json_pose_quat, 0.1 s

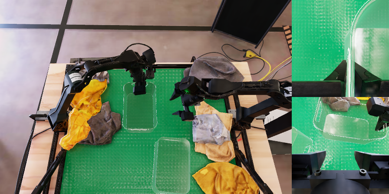R 52 -107 148, -1 59 -80, 99 12 8, 66. L 200 35 70, -10 -23 -97, -99 0 11, 2. Camera -303 23 1024, 42 0 -91, -1 -100 0
{"right": {"position": [0.052, -0.107, 0.148], "rotation": [0.206, -0.620, -0.720, -0.235], "gripper": 0.066}, "left": {"position": [0.200, 0.035, 0.070], "rotation": [0.118, 0.708, -0.695, 0.043], "gripper": 0.002}}

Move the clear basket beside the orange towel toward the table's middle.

{"right": {"position": [0.064, -0.102, 0.147], "rotation": [0.218, -0.641, -0.698, -0.231], "gripper": 0.067}, "left": {"position": [0.201, 0.034, 0.068], "rotation": [0.114, 0.706, -0.697, 0.050], "gripper": 0.000}}
